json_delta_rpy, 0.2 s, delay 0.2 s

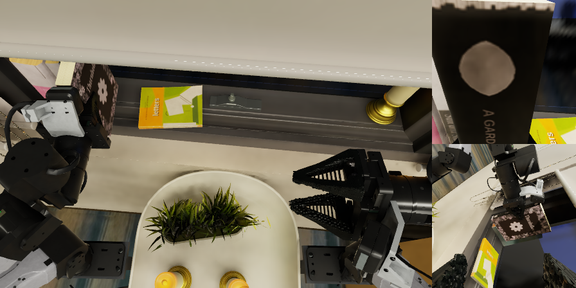R 76 -112 348, 10 97 -20, 42 14 90, 58. L 266 243 271, 100 2 -9, 1 -100 -2, 24. Camera -22 -2 708, 42 1 -91, 2 -100 0

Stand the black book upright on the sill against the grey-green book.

{"left": {"position": {"x": -0.3, "y": 0.5, "z": 0.0}, "rotation": {"roll": 0.0, "pitch": -0.1, "yaw": -0.1}, "grip": 0.08}}
